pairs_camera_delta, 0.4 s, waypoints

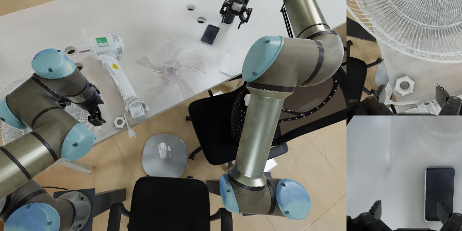R 309 -491 893, -4 36 93, -91 -39 11, 87. L -289 -12 672, -2 34 94, -21 -92 33, 80. Camera 767, 4 -36 -93

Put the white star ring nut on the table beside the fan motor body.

R: position x=+1 y=+0 z=+1 rotation rx=+0.3 ry=+0.2 rz=+0.2 grip=+1 | L: position x=+37 y=+20 z=+47 rotation rx=-1.0 ry=+1.0 rz=+5.1 grip=-1
